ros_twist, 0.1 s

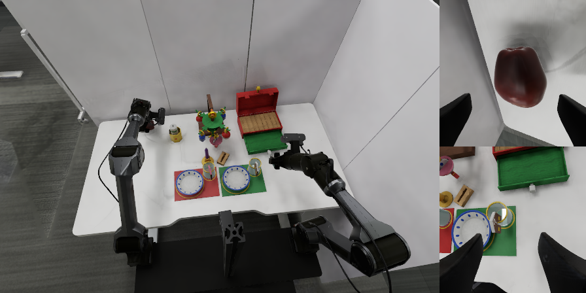R 246 -233 210, 55 19 -81, 5 -98 -19, 60. L 576 342 90, 39 28 -88, -92 9 -38, 93. Camera -181 10 975, 55 -2 -84, -7 -100 -1

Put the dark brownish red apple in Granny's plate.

right_twist: {linear: {x: -0.014, y: -0.025, z: 0.023}, angular: {x: -0.20, y: -0.31, z: 0.17}}
right_gripper: {position: 0.061}
left_twist: {linear: {x: 0.000, y: -0.004, z: 0.006}, angular: {x: -0.02, y: 0.00, z: 0.03}}
left_gripper: {position: 0.093}
